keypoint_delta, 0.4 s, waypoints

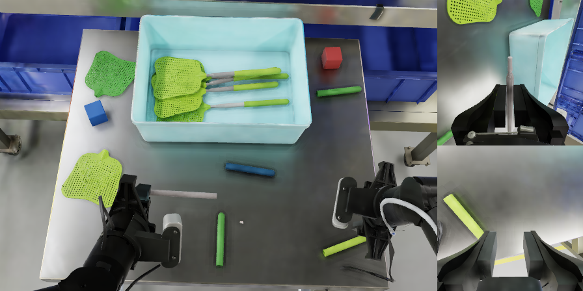R 281 796 227, -7 98 18, 22 -16 96, 30. L -96 724 237, 16 61 78, 5 -79 61, 8. Camera 842, 3 91 41, 100 -3 0

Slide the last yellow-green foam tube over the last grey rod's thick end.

R505505488491494454470508467 L493508498510467513502458532
